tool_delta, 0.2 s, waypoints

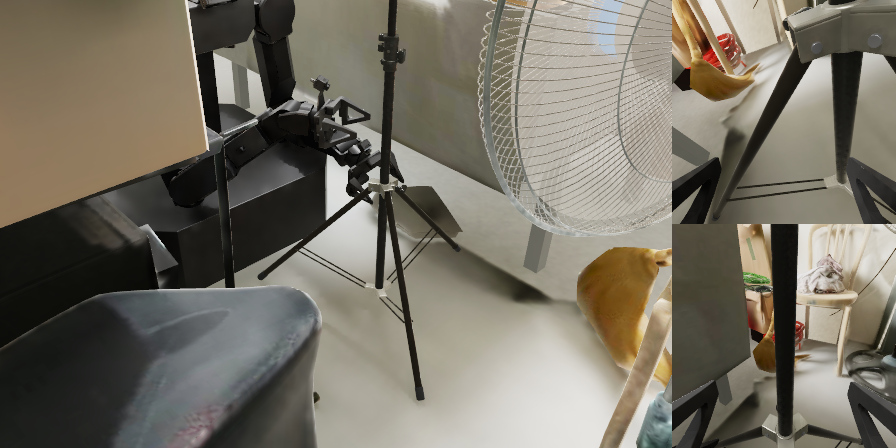R 52 639 1331, 94 -2 -34, -34 1 -94, 99. L 126 850 1398, 61 35 -71, -79 28 -54, 100. Camera 394, 0 56 83, 100 0 0

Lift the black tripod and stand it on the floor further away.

R495502502500499499500 L497503500500500500499
